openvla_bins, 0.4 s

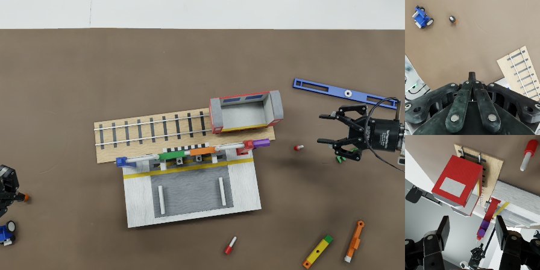R 310 -16 726, -83 -13 55, 4 96 29, 61. L -396 130 597, -1 15 99, 38 -92 15, 0. Camera 873, 1 -15 -99

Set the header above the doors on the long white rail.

199 92 158 87 161 151 175 128 128 128 128 128 128 0
